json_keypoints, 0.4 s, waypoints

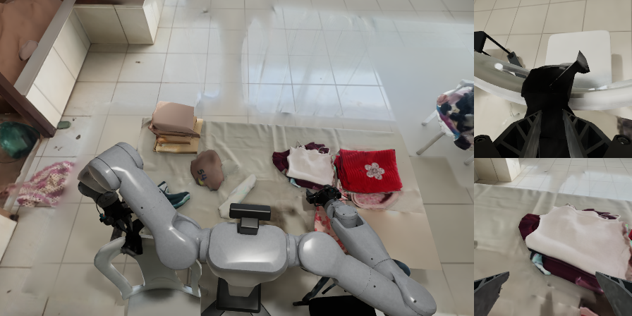R 351 -310 173, 78 20 -59, 25 -97 0, 82. L 103 472 192, -44 -36 -82, -25 93 -27, 20. Camera -188 28 1292, 51 2 -86, 7 -100 1
{"right": {"points": [256.8, -333.7, 243.3, 338.4, -260.1, 173.0, 363.5, -359.1, 172.8]}, "left": {"points": [156.0, 515.4, 290.3, 98.0, 490.9, 186.1, 108.1, 453.4, 197.2]}}

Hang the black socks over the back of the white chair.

{"left": {"points": [159.0, 504.1, 290.4, 103.9, 470.2, 188.9, 108.8, 451.6, 194.4]}}
